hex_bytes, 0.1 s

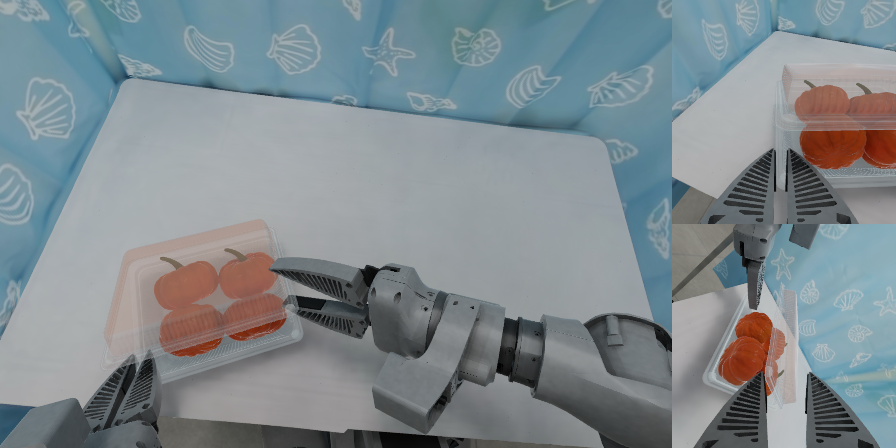R -27 416 110, -85 40 33, -22 -85 48, 54. L -226 512 24, -18 71 68, 97 -1 26, 14. Camera 560, 7 90 43, 100 -7 0

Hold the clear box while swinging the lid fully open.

8048057FB8008008008D280080080080B80180CF13
